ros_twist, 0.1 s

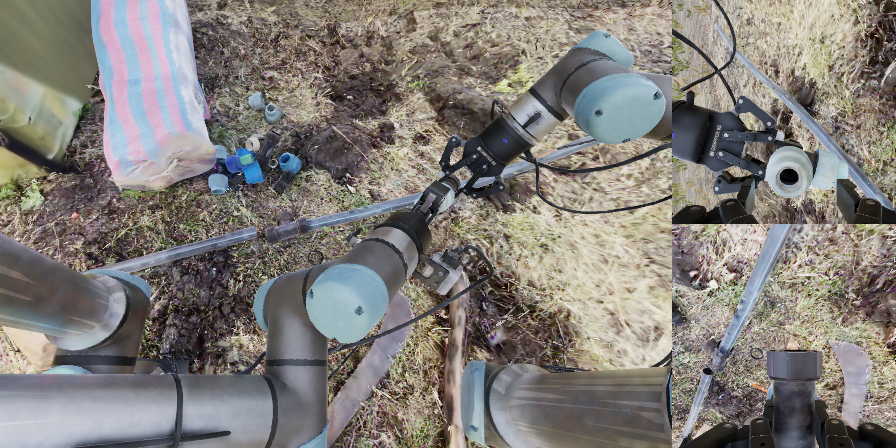R 399 -200 292, -29 54 -79, -68 -70 -23, 34. L 326 -149 351, 67 -48 -56, -45 33 -83, 70. Camera 53 3 872, 42 2 -91, 3 -100 0

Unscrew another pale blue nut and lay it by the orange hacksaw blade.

right_twist: {linear: {x: 0.000, y: 0.000, z: 0.000}, angular: {x: 0.00, y: 0.00, z: 0.00}}
right_gripper: {position: 0.000}
left_twist: {linear: {x: 0.020, y: -0.016, z: -0.012}, angular: {x: 0.06, y: 0.01, z: 0.01}}
left_gripper: {position: 0.070}
